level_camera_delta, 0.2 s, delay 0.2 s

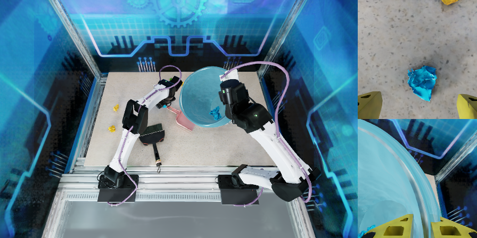R 222 562 475, 24 36 90, 90 -44 -6, 8. L -102 916 646, -26 91 32, 79 2 61, 61. Camera 967, 0 87 50, 100 1 0

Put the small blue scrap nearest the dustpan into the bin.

R500500500500500500492 L496530507500501499499
